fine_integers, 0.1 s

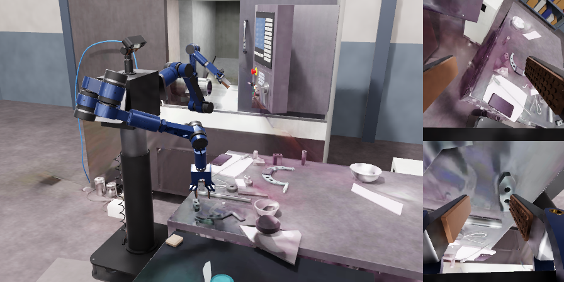R 447 -266 84, -12 40 -91, -95 -31 -1, 47. L 312 524 404, 77 -2 -64, 31 -86 40, 75. Camera 981 -1614 866, -32 88 -34, 94 34 0
44677,-26622,8441,-22984,16728,4971,4679,31171,52421,40395,25551,6816,11963,7465

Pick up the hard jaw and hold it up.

42611,-27408,8442,-23862,15696,5155,4767,31165,52432,40378,25558,6820,11958,7465
